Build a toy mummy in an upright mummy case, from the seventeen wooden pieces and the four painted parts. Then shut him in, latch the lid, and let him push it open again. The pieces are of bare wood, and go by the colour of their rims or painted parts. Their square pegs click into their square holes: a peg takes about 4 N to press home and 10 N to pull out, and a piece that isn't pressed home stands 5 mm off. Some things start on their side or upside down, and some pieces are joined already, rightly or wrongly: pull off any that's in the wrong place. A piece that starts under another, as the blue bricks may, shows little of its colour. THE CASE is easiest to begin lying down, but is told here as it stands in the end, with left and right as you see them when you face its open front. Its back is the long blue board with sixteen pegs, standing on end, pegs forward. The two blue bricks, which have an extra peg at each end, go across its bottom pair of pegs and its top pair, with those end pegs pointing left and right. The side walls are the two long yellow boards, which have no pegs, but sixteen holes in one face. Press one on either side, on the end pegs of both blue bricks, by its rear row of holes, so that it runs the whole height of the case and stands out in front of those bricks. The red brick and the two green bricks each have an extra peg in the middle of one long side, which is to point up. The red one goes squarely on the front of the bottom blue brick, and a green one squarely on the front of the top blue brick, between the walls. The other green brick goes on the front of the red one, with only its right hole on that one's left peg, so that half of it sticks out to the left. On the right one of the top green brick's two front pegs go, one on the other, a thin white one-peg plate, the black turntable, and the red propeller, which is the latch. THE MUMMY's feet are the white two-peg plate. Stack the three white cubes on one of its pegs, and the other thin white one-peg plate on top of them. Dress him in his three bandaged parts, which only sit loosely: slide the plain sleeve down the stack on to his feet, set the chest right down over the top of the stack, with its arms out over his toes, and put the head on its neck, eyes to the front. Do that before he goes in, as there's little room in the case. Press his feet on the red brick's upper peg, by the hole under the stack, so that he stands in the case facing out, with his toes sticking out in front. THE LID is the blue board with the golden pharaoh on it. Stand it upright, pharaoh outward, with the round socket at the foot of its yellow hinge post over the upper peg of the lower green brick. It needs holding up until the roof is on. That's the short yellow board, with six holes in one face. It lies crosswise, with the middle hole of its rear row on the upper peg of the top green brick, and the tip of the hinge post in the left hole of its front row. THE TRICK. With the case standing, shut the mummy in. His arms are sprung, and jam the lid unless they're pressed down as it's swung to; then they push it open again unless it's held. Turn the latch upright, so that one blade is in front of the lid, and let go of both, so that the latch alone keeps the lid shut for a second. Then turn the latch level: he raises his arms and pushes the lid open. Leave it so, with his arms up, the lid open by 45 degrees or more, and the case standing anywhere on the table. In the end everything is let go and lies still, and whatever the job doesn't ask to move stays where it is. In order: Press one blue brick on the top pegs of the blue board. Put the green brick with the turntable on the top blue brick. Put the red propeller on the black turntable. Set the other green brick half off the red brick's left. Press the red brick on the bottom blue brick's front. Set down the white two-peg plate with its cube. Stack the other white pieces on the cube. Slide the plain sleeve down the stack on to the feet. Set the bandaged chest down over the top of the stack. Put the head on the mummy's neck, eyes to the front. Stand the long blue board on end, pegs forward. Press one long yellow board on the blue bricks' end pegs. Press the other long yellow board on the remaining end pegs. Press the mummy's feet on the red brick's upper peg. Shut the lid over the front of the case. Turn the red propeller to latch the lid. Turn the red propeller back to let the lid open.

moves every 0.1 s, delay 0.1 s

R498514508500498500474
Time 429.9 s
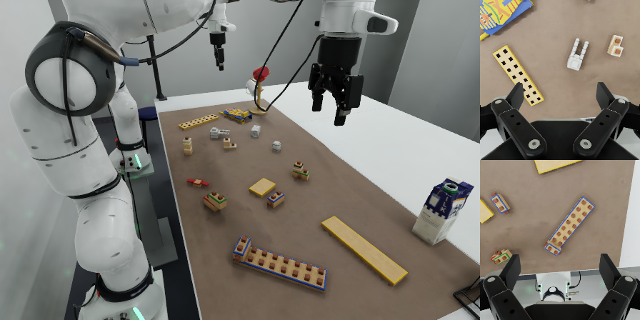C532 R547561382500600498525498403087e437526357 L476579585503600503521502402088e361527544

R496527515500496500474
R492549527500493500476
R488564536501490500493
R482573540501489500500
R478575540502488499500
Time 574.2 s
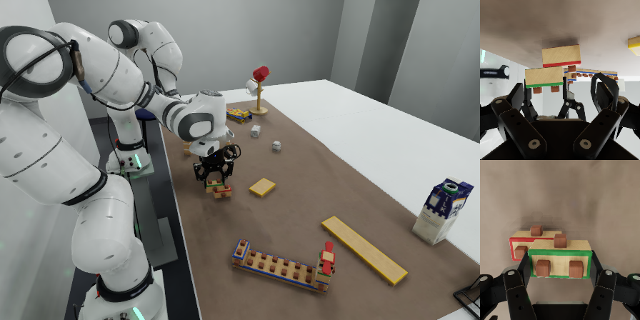C532 R475650440498600501402498479064e404528363 L480645457511548413599501513087e393534543

R499493494499510498490
R499493493499506498490
R499493494499504498490
R499493494499503497490
R499494495499502497490
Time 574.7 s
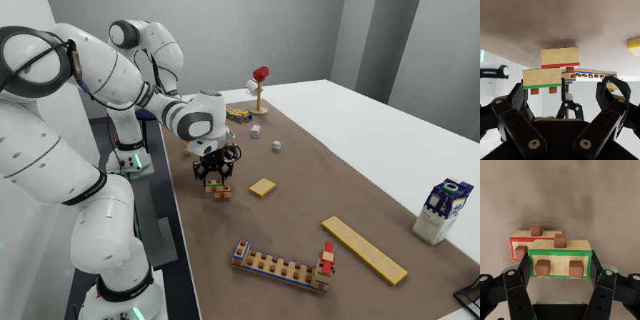C532 R475649440498600501401498486064e402529363 L480646457511548413599501513087e393534543

R499495495
R499498495
R500501496
R500504496
R500504498
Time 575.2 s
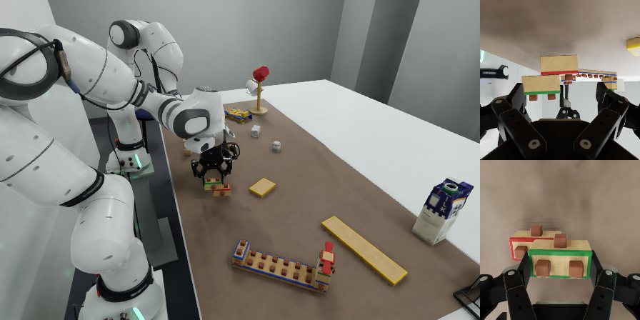C532 R475647439501600500401501487064e398530362 L480646457511548413599501513087e393534543

R500503500
R501502502
R501501502
R501501502
R501501502
R501501502
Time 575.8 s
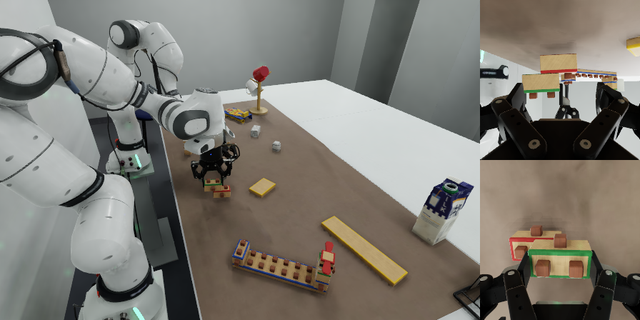C532 R475648438501600500401501487064e398530362 L480646457511548413599501513087e393534543

R500501502
hold
hold
hold
hold
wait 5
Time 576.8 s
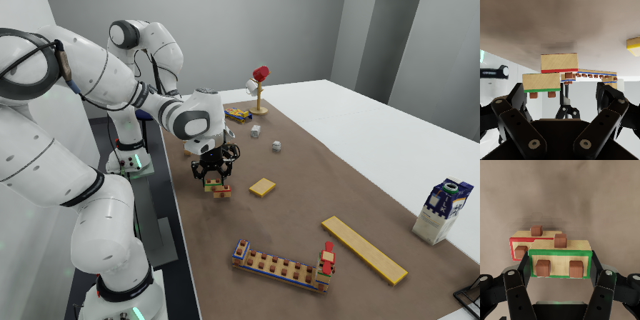C532 R475648438501600500401501487064e398530362 L480646457511548413599501513087e393534543

hold
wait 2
L501509488496500500500
L502518477492500501500
L503519475491500502500
L506524469490499502500
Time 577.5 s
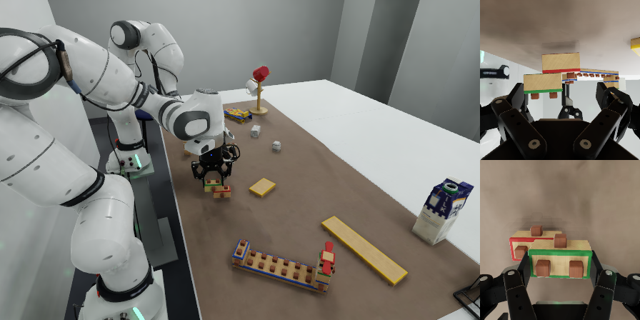C532 R475649438500600500401500487064e399530362 L479647455510546412599501512087e395535543

L510523468490499502500
L511521468490498502500
L510515475492498502500
L510511478495498502500
L510508480496498501500
